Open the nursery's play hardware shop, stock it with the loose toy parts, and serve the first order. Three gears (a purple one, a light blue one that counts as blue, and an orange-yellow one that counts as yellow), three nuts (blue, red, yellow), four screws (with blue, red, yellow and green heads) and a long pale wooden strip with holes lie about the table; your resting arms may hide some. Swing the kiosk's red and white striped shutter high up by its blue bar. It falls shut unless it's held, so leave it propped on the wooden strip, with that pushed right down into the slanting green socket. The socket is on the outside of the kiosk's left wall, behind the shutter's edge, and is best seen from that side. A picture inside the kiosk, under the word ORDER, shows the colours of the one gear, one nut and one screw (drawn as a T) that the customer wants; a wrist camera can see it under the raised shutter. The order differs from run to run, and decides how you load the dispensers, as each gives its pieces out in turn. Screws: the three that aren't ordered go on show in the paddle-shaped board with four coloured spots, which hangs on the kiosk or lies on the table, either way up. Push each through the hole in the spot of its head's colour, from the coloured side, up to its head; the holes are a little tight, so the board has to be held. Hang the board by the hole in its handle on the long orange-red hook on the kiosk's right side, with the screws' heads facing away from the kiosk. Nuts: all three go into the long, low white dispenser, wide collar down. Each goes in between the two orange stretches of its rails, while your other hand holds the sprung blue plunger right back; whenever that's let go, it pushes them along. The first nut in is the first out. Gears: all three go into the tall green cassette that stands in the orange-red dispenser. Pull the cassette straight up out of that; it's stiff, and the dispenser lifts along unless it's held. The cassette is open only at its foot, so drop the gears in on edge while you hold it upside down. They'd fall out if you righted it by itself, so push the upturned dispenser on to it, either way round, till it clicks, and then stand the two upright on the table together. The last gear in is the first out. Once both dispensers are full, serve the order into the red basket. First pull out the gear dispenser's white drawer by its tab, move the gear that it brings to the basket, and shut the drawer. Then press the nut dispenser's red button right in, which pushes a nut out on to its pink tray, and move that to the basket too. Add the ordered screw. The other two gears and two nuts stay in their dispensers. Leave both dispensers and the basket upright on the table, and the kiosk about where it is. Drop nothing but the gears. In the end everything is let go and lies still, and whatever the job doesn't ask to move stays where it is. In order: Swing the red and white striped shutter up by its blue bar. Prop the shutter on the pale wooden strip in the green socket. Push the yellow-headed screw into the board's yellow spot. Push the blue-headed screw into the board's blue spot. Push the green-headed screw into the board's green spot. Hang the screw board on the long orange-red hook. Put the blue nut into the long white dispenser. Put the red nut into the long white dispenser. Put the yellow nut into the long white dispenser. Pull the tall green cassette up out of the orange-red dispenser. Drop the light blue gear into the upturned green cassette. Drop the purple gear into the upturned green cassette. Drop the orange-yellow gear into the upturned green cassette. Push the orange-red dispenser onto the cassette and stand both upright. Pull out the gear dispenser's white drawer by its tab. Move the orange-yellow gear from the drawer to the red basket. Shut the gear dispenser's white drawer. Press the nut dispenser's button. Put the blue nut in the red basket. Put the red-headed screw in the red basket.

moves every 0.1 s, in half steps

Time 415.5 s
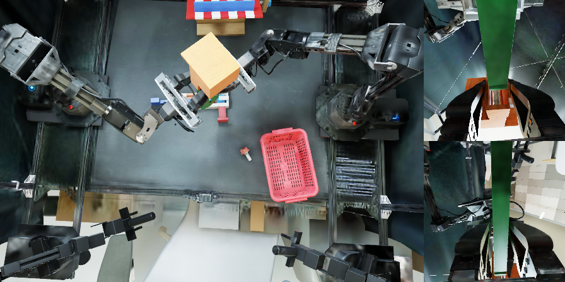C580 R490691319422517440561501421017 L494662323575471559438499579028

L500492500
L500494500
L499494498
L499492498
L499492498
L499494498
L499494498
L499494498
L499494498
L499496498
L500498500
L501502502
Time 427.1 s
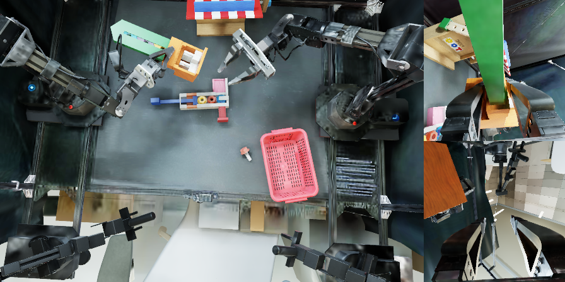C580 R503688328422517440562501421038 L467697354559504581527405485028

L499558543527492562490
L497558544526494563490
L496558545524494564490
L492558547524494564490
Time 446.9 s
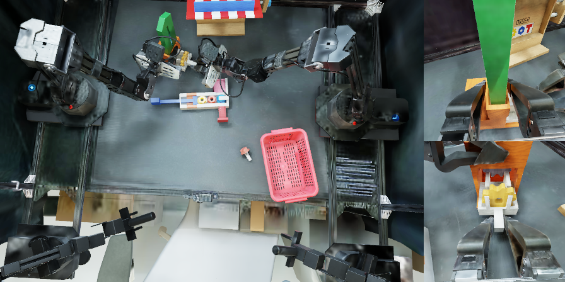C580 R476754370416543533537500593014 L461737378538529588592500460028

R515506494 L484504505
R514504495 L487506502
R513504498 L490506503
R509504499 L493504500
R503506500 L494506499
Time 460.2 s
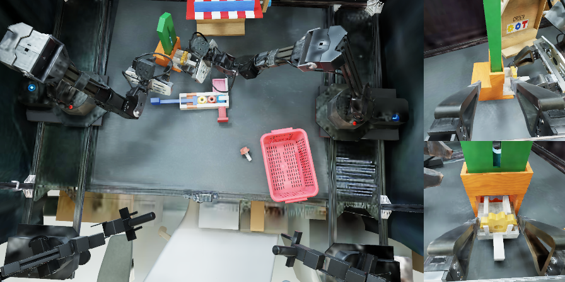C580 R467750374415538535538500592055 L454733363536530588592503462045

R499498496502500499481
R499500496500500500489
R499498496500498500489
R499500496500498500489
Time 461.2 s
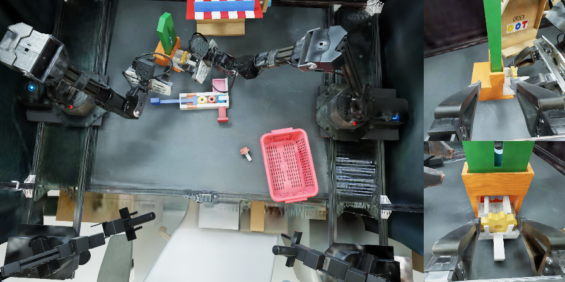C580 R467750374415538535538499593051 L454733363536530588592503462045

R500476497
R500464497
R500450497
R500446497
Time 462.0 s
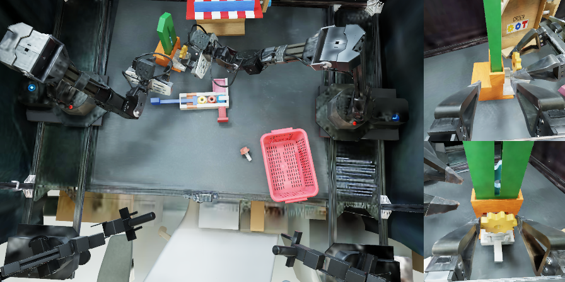C580 R468739373415539535538499593051 L454733363536530588592503462045

R499480498
R499486498
R497490500
R497490500
R497492500
R497492500
R497490500
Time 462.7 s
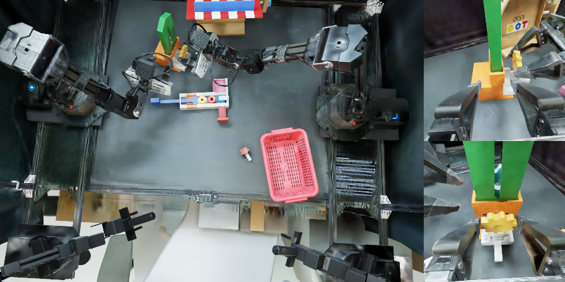C580 R468738373415539535538499593051 L454733363536530588592503462045

R497488500
R497492500
R497492500
R497492500
R497494500
R497494500
R497494500
R497494500
R497496500
R497496500
R497496500
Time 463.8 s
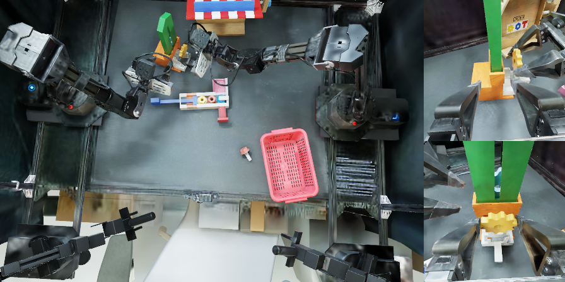C580 R468737373415539535538499593051 L454733363536530588592503462045

hold
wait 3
R515498489
R526496478500498500490
R555494453502494499490
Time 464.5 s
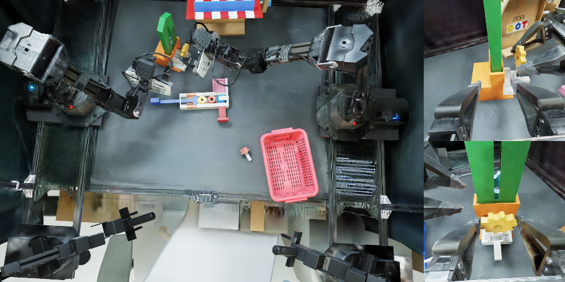C580 R469735373414538535538499593051 L454733363536530588592503462045

R576494430503490498490
R564498404498484494490
R547502392494480492490
R512512373490474483490
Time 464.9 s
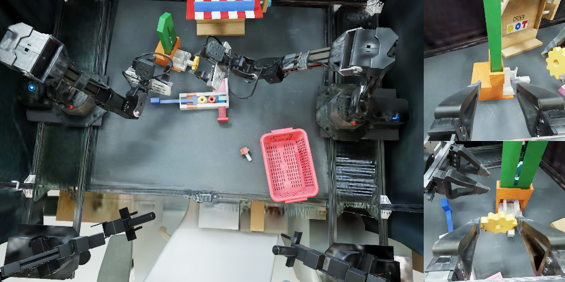C580 R478731357412539527528499596051 L454733363536530588592503462045

R482514362488470477490
R468510350484466472490
R463502347486466471490
R471494348490468470490
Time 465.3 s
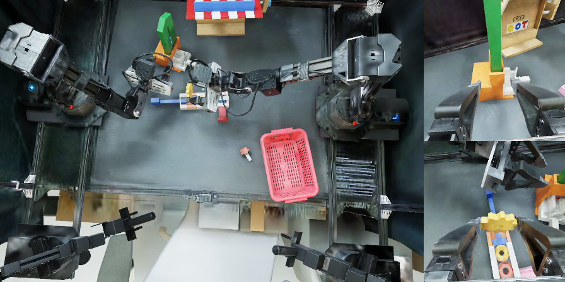C580 R473731332416554506509503600051 L454733363536530588592503462045

R482492345492468469490
R496490345495468466490
R506488345499468464490
R524486349502472462490
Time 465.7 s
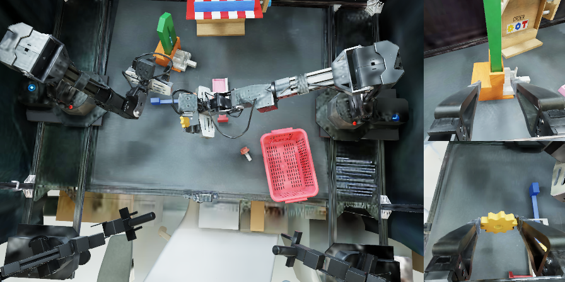C580 R471726308426567491493506600051 L454733363536530588592503462045

R534482352503472463490
R550476358507474463490
R559472363510476463490
R576472380514476465490
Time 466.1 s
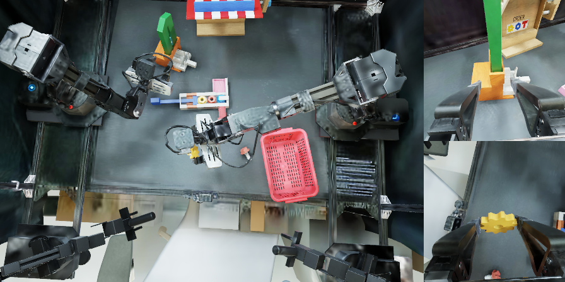C580 R480718281446582483477505597051 L454733363536530588592503462045

R588478397517478465490
R606498425518478467490
R618512451519478469490
R631532484518478470490
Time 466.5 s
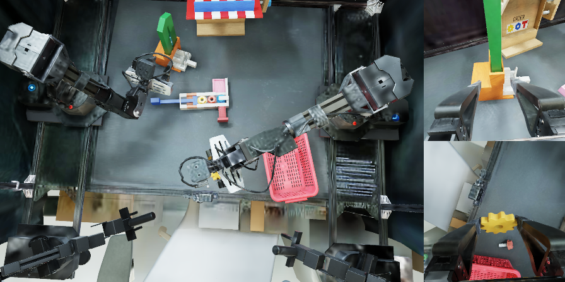C580 R498716268464592485464501593051 L454733363536530588592503462045

R642552505519478471490
R648564521519478471490
R650566527519476471490
R649564535520476470490
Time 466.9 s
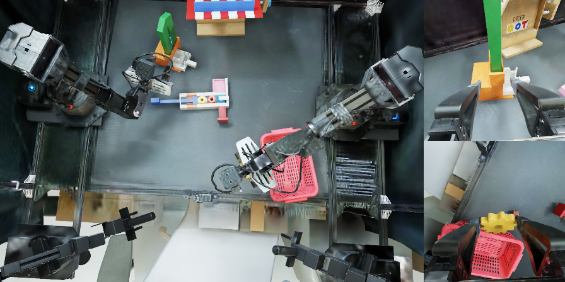C580 R519723270478597490453499589051 L454733363536530588592503462045

R651566541520476470490
R646564548519476471490
R642564550519478471490
R617570546517482475490
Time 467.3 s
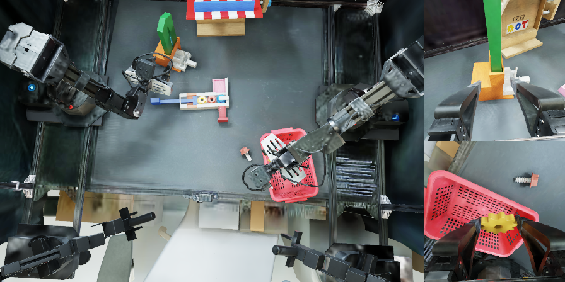C580 R546732278495600498440498580051 L454733363536530588592503462045

R595578540515486479490
R562588527509492486490
R537594517507496490490
R524594512506498491490
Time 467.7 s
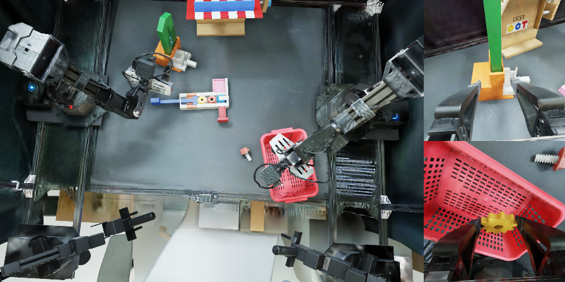C580 R554744281499600501437499577051 L454733363536530588592503462045

R518592511506498491490
R518574511505498494490
R517558510505498494490
R517540510505500494490
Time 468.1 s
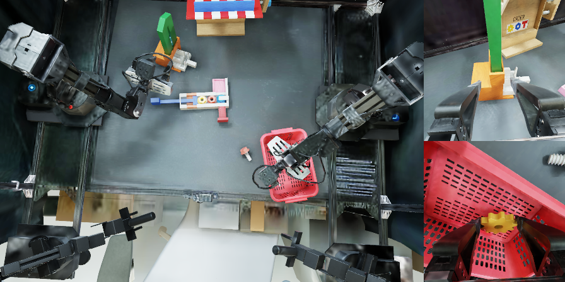C580 R554753281499600501436499577051 L454733363536530588592503462045

R517528510507500493490
R518522511507500493490
R518520511506500491490
R518520511506500491490
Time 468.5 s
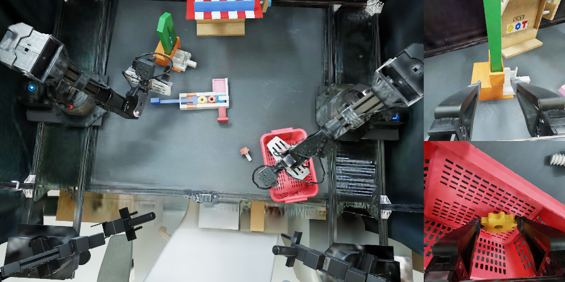C580 R554753281499600501436499577051 L454733363536530588592503462045

R518520511506500491490
R518520511505500494490
R518520511505500494490
R515520511505500494490
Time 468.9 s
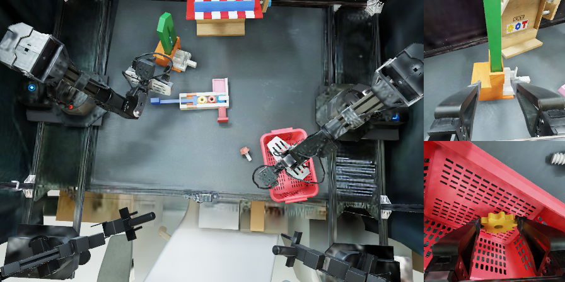C580 R554754281499600501436499577051 L454733363536530588592503462045

R515518511507500493490
R515518511507500493490
R515518511507500493490
R517518510505500494490
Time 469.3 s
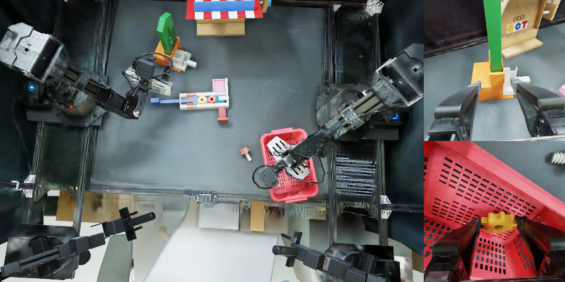C580 R554754282500600501436499577051 L454733363536530588592503462045

R516518508505500494490
R514518509505500494490
R516518508504500492490
R514518509505500494490
R514518509505500494490
R517518510505500494514
R514518509505500494509
R515518511505500494507
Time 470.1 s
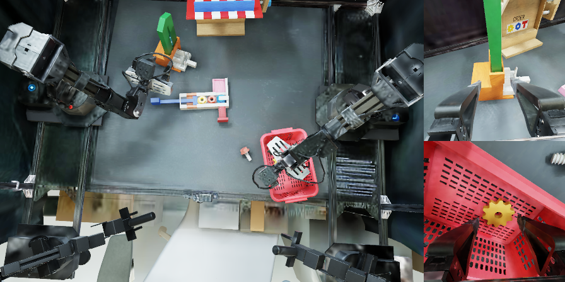C580 R554754282499600501436499577058 L454733363536530588592503462045

R515518511505500494500
R517518510507500493500
R515518511507500493500
R517518510504500492500
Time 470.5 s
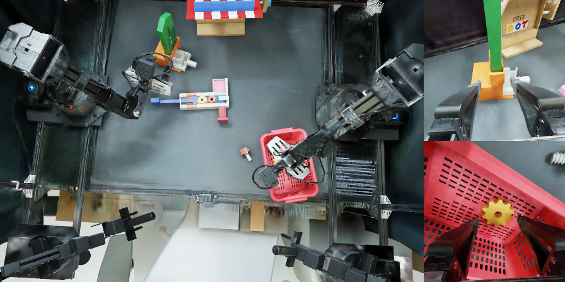C580 R554754282500600501436499577059 L454733363536530588592503462045

R516518508504500492500
R516518508505500494500
R515518511505500494500
R514504509505500494500
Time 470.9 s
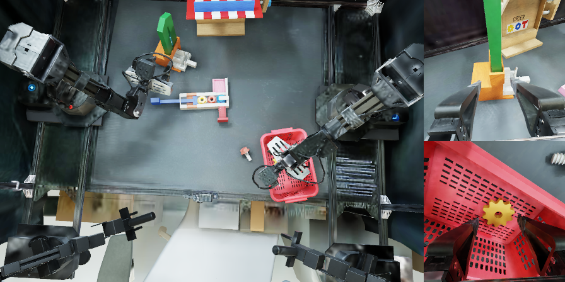C580 R554754282500600501436499577059 L454733363536530588592503462045

R514490509507500493500
R513458508505500494500
R510430503504500495500
R495414511498504497500
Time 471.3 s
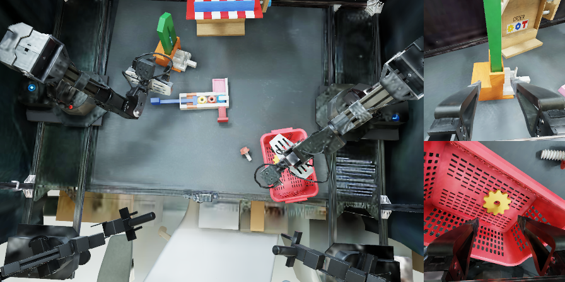C580 R555744282500600502436499577059 L454733363536530588592503462045

R485410521494510499500
R460424547485520506491
R438436567477530512491
R423448595474538522485
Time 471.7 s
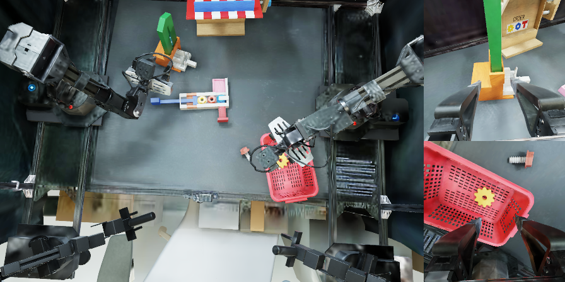C580 R549730288494600493442503582051 L454733363536530588592503462045

R418454609473542527490
R428458619478544531486
R440464628483544532490
R447472625489542533485
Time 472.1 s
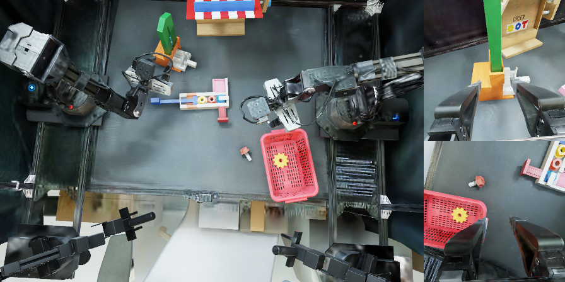C580 R534717311465592483466504594031 L454733363536530588592503462045

R450480622493540532490
R438504612497540530486
R424526602499542526490
R405556591501542522489
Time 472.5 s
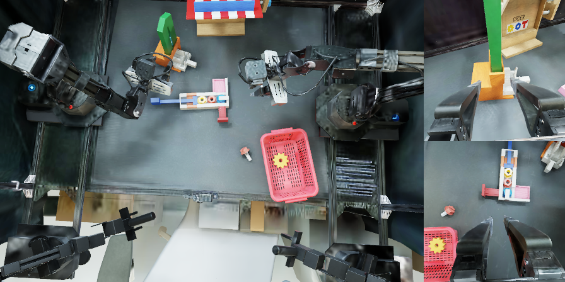C580 R521714331442581494488499599013 L454733363536530588592503462045

R393578585501540522493
R395594586502540523495
R399596593503542525500
R410602597504542529496
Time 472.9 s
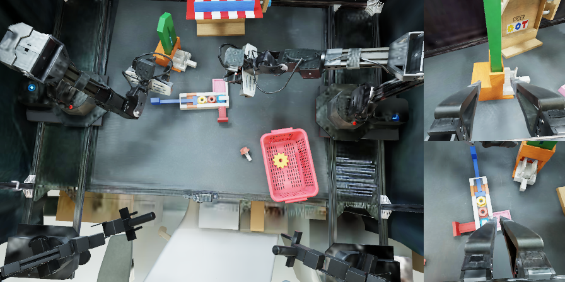C580 R502725345428569511512497599001 L454733363536530588592503462045

R417604600506540533500
R433606595507536534500
R447604588505532534500
R465596567504524526500
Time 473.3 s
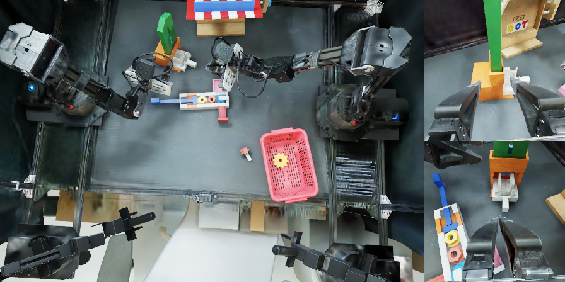C580 R490737359419552528531499595000 L454733363536530588592503462045

R475590550503516518500
R481574531501508509500
R485564521
R491552511
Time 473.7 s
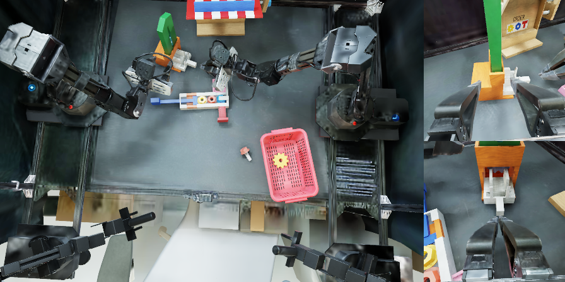C580 R485749365416543533537500593000 L454733363536530588592503462045

R495542511
R503532508
R506526508
R507520507
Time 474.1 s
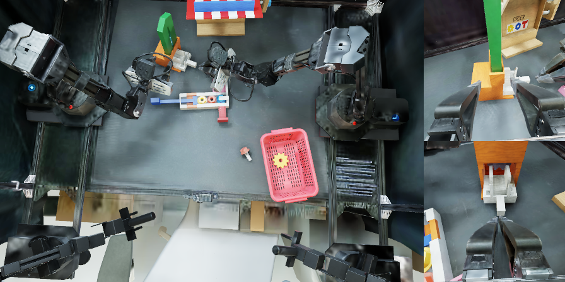C580 R483751365416543533537500593000 L454733363536530588592503462045

R508520504
R510520507
R509522506
R508522504
R509522506496504495500
R509520506
R508522504
R510522503
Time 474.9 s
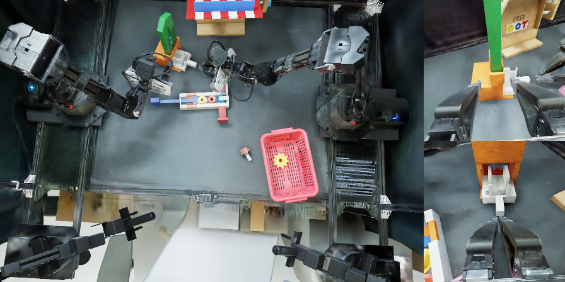C580 R483751366417543534538500593000 L454733363536530588592503462045

R508520504
R508520501
R507520503
R508520504
R508520501
R506512501500500497500
R503506500
R504506499
R504506499
R504508499
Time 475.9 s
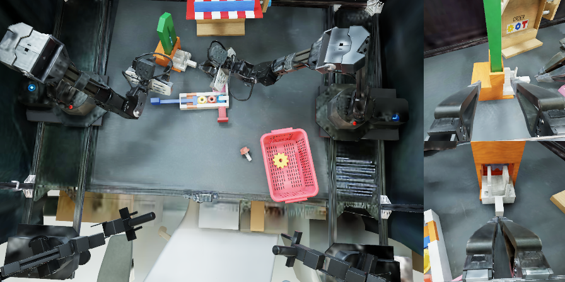C580 R483751366417544534538500593000 L454733363536530588592503462045

R504510499
R503506498
R504508499
R503508498
R504508499
R504510499
R504508499
R504508499
R504508499
R504508499
R504508499
R503508498
R503508500
R504508499
R503508498
R504508499
R503508498
R503508498
R504508499
R504508499
R501516502 L502500506
R497524507 L504502509
R495532511 L510506520
R499540513 L515510531
R502532513 L520514538
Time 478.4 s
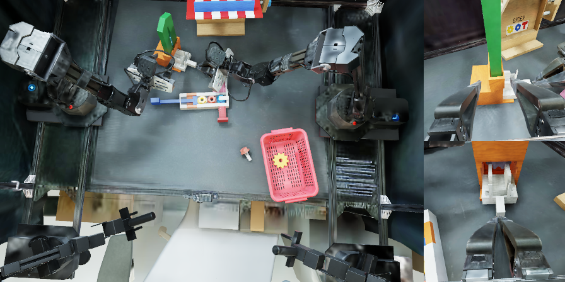C580 R482753366416543534537499593000 L456733366536530588592503461045

R507526510 L521516539
R506518505 L524516540
R506518505 L527514540500500497500
R506518505 L523514538
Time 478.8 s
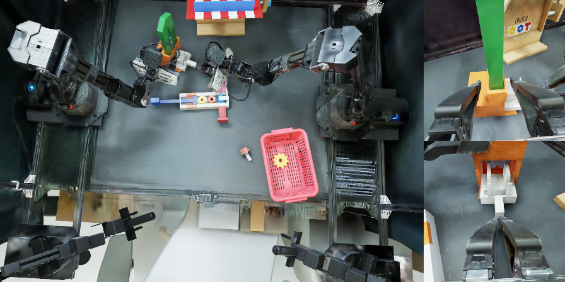C580 R482754367416543534537499593000 L459736373536530588592502462045

R507518507 L520512535
R507518507 L516510525
R509518506 L514506519
R506516505 L510506510
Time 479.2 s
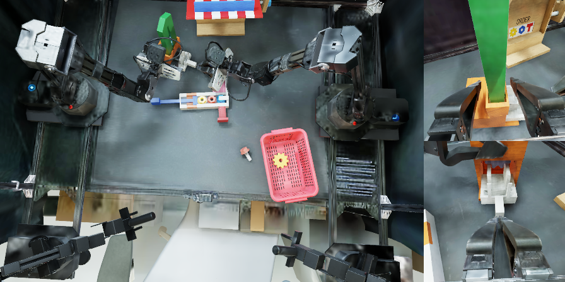C580 R482754367416543534537499593000 L461737378536529588592502462045

R507518507 L506504505
R506516505 L504502502
R509518506 L504502502
R508518504 L501502502
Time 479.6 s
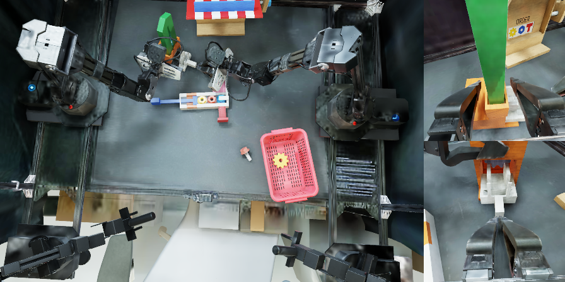C580 R482754367416543534537499593000 L461737378536529588592502461045

R506516505
R508514504 L498502501500500500471
R506512505 L498502501500500500471
R508514504 L500502500500500500482
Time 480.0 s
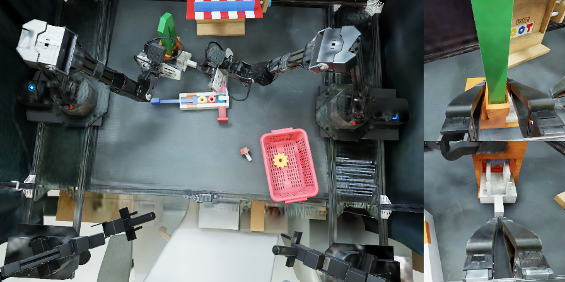C580 R482754367417544534537499593000 L461737378536529588592502462028

R506512505 L500502500500500500489
R508514504 L498502501500500500489
R508514504 L500502500500500500489
R506512505
R508514504
R508514504
R506512505
R504512505
R500514507
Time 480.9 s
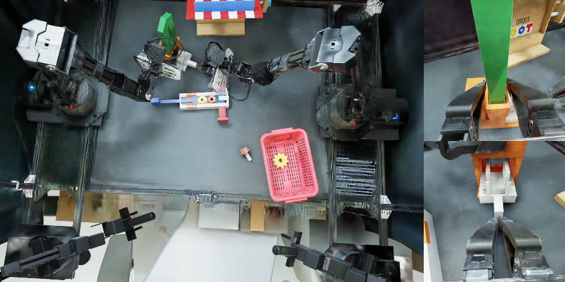C580 R482755367417544534537499593000 L461737378536529588592501462028

R491510509
R484510509
R478508511
R475506516
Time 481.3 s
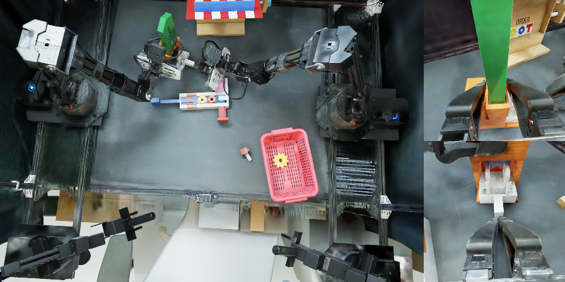C580 R479755368417544534538500593000 L461737378536529588592501462028

R473506517 L503502498
R472504516 L503502498
R473504517 L504500499
R472504516 L506500498
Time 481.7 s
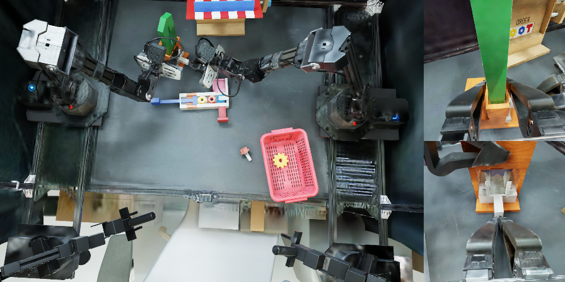C580 R474755370417544534538500593000 L461737378536529589592501462028

R475504513 L506502495
R476504515 L506500498
R481502511 L508502497
R484502509 L506502495
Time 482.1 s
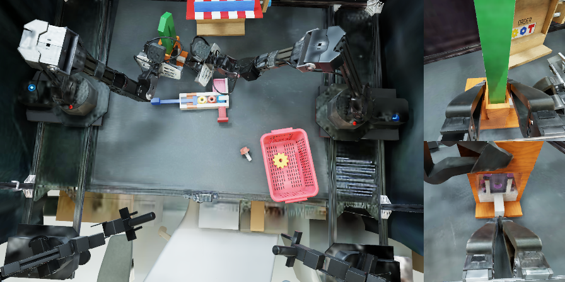C580 R470756372417545534538500593000 L461737379535528589593502463028

R489498508 L508502494
R491494504 L510502493
R492494506 L510500493
R492494503 L508500494
R497494502 L504502495
R502492499 L504502495
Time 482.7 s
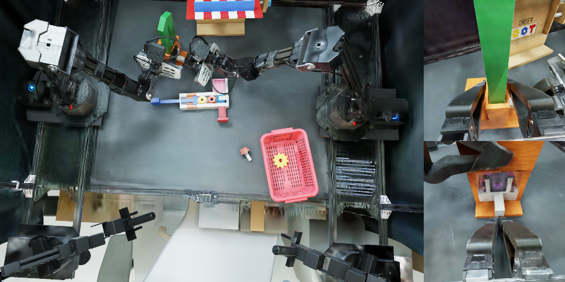C580 R470757372418546534538500592000 L460737379535528589593502463028

R515492497 L504500495
R524490492 L504500495
R533480488 L504500495
R537468486 L504500495
